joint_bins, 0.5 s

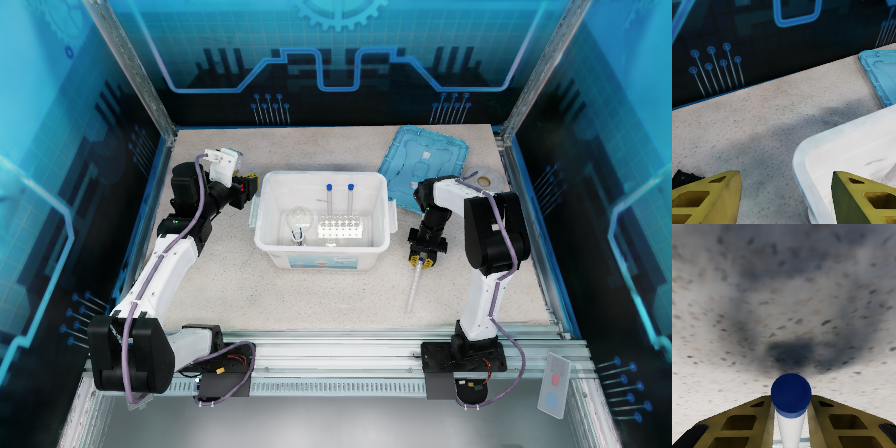R joints 10 114 71 -70 -12 27, 244 -225 23, -42 13 -90, -31 -95 0, 14. L joints -3 68 47 -2 21 8, 380 225 251, 85 -39 -36, -42 -91 0, 43. Camera -165 2 959, 50 0 -87, 0 -100 0

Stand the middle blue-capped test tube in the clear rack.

128 121 137 120 129 128 21 128 128 128 128 128 128 117
